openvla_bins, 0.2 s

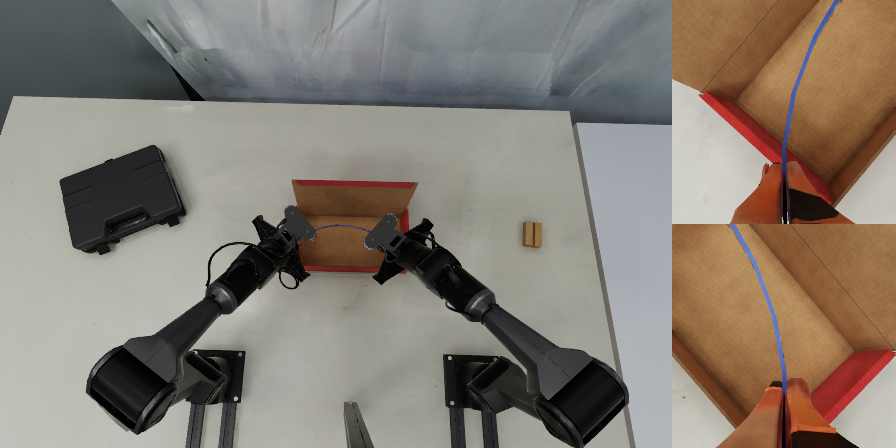R 121 46 857, -22 -13 97, 67 -74 5, 2. L -95 43 867, 25 -9 96, 63 77 -9, 2. Camera 971, 0 -31 -95

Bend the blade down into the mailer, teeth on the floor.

130 122 134 131 130 152 0 135 123 134 130 125 103 0
